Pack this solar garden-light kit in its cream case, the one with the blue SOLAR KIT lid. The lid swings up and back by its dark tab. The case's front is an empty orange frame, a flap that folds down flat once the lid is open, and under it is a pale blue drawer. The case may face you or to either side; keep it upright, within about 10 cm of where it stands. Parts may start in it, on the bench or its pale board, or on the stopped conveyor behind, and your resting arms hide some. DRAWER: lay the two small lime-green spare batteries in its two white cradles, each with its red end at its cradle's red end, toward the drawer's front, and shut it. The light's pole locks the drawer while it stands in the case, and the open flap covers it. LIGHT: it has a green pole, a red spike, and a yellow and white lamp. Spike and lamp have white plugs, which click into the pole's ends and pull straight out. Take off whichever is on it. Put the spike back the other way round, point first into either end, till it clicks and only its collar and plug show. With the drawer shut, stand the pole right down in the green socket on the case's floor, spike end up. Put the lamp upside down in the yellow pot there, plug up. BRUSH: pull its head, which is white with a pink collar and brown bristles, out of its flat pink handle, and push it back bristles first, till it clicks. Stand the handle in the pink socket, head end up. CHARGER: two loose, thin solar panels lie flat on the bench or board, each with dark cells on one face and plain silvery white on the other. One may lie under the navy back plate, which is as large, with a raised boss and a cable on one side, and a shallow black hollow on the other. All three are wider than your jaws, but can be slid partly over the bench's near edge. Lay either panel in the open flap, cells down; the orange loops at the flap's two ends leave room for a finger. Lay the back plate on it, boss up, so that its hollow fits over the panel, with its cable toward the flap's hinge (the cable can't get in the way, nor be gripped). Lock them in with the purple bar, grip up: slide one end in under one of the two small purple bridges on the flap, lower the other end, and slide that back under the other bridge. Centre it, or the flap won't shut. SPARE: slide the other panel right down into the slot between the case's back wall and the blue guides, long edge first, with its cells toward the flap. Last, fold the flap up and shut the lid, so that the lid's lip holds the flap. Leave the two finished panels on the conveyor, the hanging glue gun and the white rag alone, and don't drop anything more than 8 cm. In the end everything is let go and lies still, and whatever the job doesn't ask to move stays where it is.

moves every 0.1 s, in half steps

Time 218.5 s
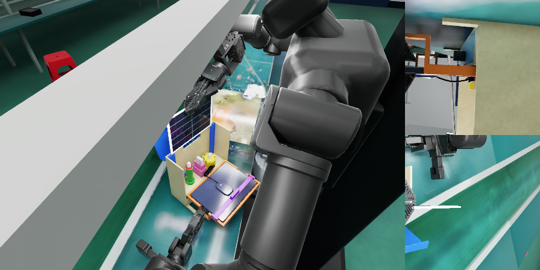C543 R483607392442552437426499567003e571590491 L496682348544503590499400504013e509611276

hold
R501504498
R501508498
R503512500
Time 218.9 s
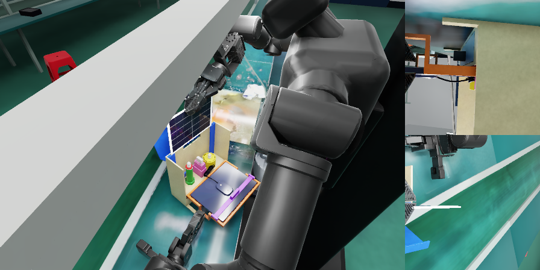C543 R483607392442552437426499567003e571591491 L496682348544503590499400504013e509611276

R503516500
R503516500
R501516498
R500500500
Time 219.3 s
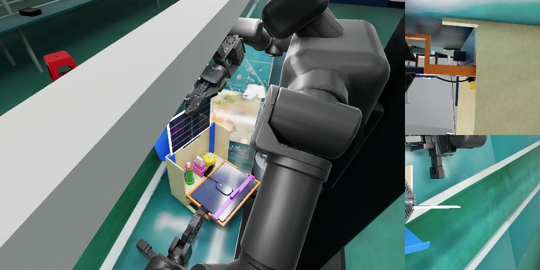C543 R483609392442551437426499567003e572592491 L496682348544503590499400504013e509611276

R500500500500500500499
hold
hold
hold
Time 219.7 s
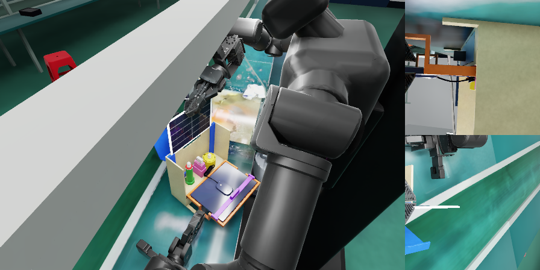C543 R483609392442551437426499567003e572592491 L496682348544503590499400504013e509611276

hold
R501506498500500500507
R503512500
R503514500
R503516500
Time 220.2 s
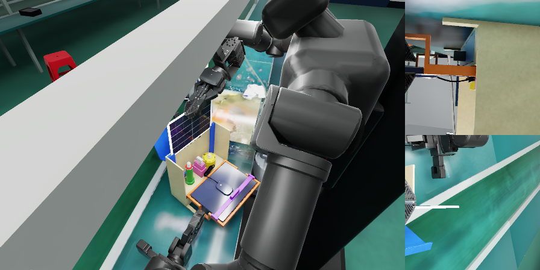C543 R483610392442551437426498567003e573592490 L496682348544503590499400504013e509611276

R503516500
R503516500
R503516500
R501516498
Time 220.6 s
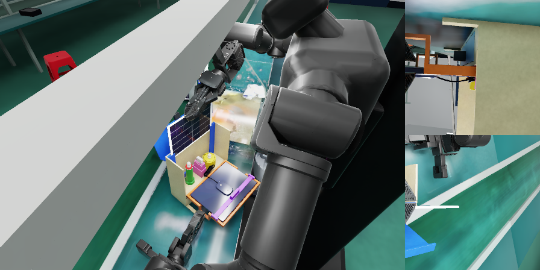C543 R483613392442551437426498567003e575593490 L496682348544503590499400504013e509611276

R503516500
R503516500
R503516500
R503514500
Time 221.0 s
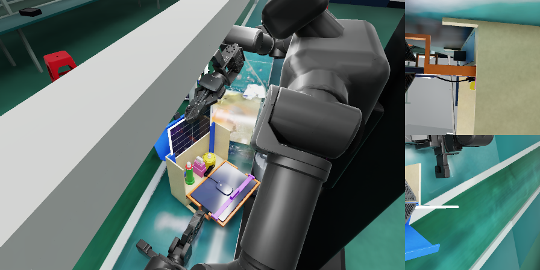C543 R483616392442551437426498567003e576594490 L496682348544503590499400504013e509611276

R503516500
R501518498
R503516500
R503516500
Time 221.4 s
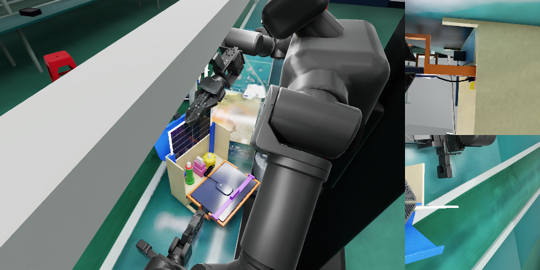C543 R483618391442551437426498567003e577595490 L496682348544503590499400504013e509611276

R500518500
R503516500
R503516500
R500516500
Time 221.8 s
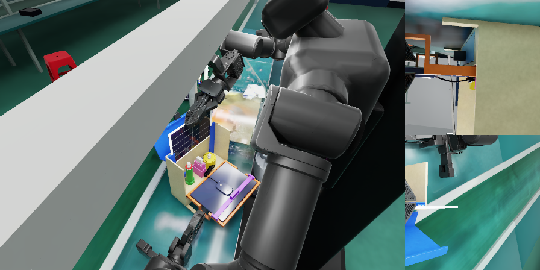C543 R483621391442551437426498567003e578596489 L496682348544503590499400504013e509611276

R503516500
R503518500
R503518500
R503516500
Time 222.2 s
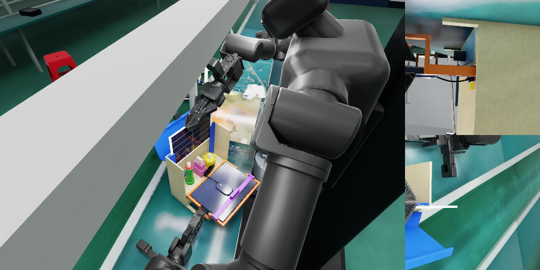C543 R483623391442551437426498567003e579596489 L496682348544503590499400504013e509611276

R503516500
R501518498
R503518500e502494504
R503516500e502494504
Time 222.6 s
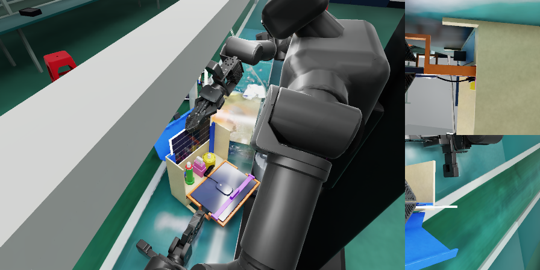C543 R483626391442551437426498567003e580596489 L496682348544503590499400504013e509611276

R502518501
R503516500
R503516500
R503518500
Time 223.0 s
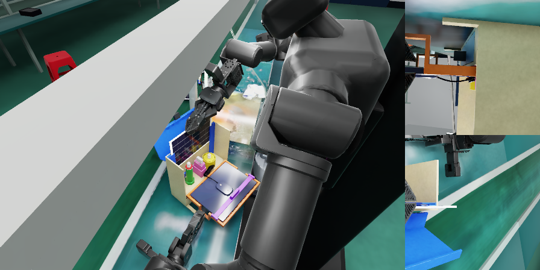C543 R483628391442551437426498567003e581596489 L496682348544503590499400504013e509611276

R503520500
R503518500
R503520500
R500500500500500500500
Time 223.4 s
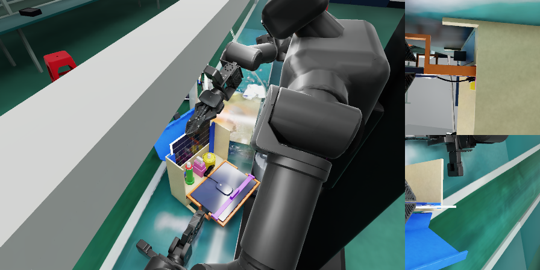C543 R483630391442551437426498567003e582597489 L496682348544503590499400504013e509611276

R500500500
hold
hold
hold
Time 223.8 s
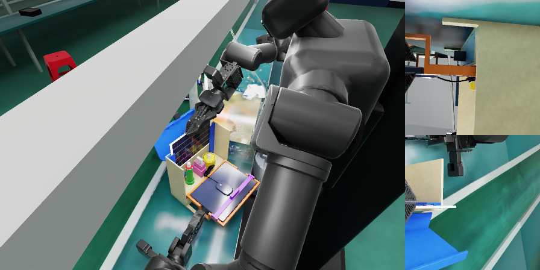C543 R483630391441551437426498567003e582597489 L496682348544503590499400504013e509611276

hold
R502506497
R503512495
R500500500
R500500500500500500500
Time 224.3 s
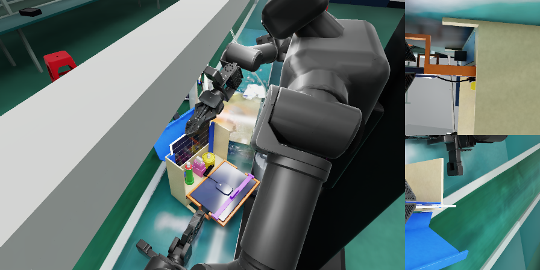C543 R482631391441550437426497567003e582597489 L496682348544503590499400504013e509611276

hold
hold
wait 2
R502500501
R503500502
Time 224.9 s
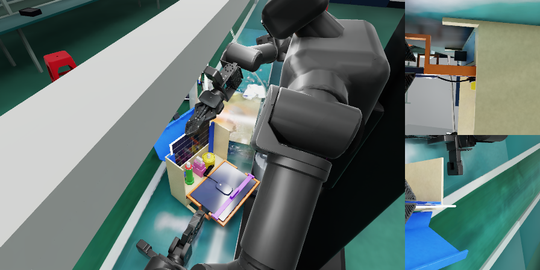C543 R482631391441550437426497567003e582597489 L496682348544503590499400504013e509611276

R503500502
R503500502
R503506502
R502512501
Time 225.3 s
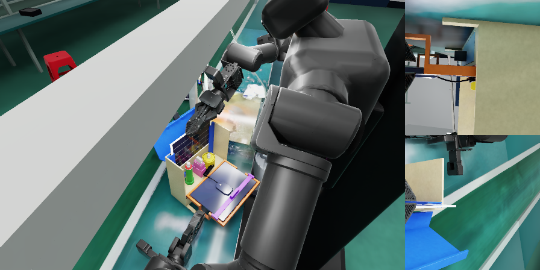C543 R483631392441550437426497567003e583597489 L496682348544503590499400504013e509611276

R502512501
R502514501
R502518501
R503516502
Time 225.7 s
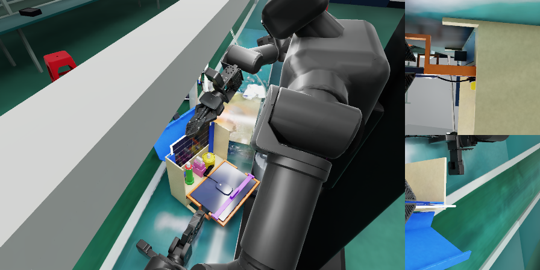C543 R483632392440549437426496567003e583597489 L496682348544503590499400504013e509611276

R503518502
R502520501
R503520502
R503518502
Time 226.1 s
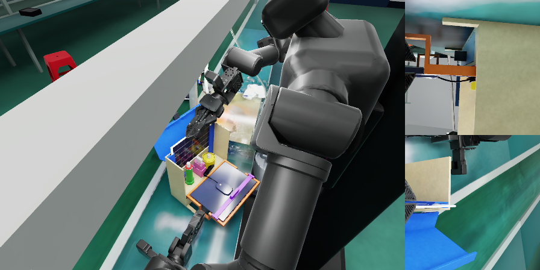C543 R483635392440549437426496567003e584598488 L496682348544503590499400504013e509611276

R502518501
R503518500
R503518500
R502520501
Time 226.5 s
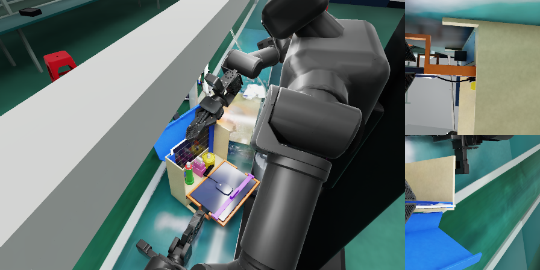C543 R483637392440550437426496567003e584598488 L496682348544503590499400504013e509611276

R504518501
R504518501
R503518500
R503518500
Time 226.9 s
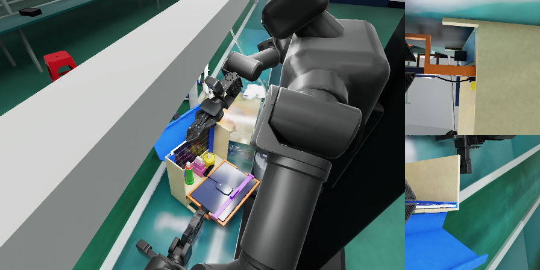C543 R483639392440550437426496567003e585599488 L496682348544503590499400504013e509611276

R503518500
R504520501
R504518501
R504512501
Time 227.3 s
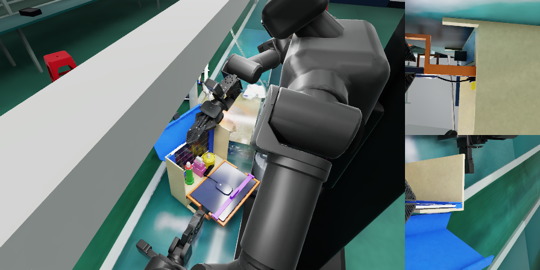C543 R483641392440549437426496567003e585600487 L496682348544503590499400504013e509611276

R503508500
R503508500
R503506500
R503506500
R503506500
R503504500
R503504500
R503504500
R502502501501500498514 L499500487505500523486
R499502502501500498510 L499500474510500549486
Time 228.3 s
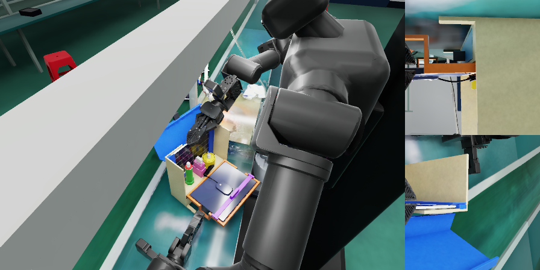C543 R483643392441551437426497567009e585600487 L496683347543506590511401501004e511610273

R496498499499500502506 L501502464511500554492
R494496501 L504502466512502553500
R501466508 L510504473511502554500
R508434513 L510504475511500554500
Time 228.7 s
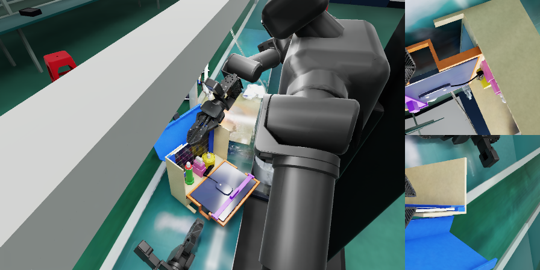C543 R484640392442551436426499567012e587597488 L495683341539516591551414493000e518604265

R521430532499500504488 L517506480512500553500
R537448548500500507488 L522510483510500551500
R562478568499500504494 L524510487509500553500
R580492574498498503500 L524508490511500554500
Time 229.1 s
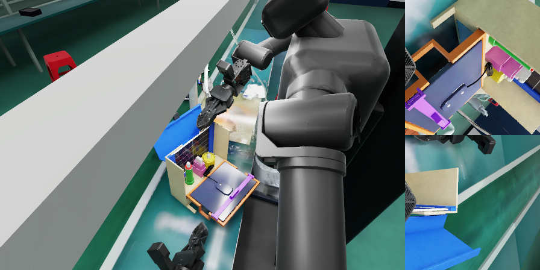C543 R494629402440546434425497566000e597580494 L498685338532523592580442487000e525602261

R577510589496498502500 L526508491512502553500
R569514593492496504500 L524512490510500551500
R547524607490496507500 L520512489512498553500
R531526612487496508500 L520512489512500553500e547536524
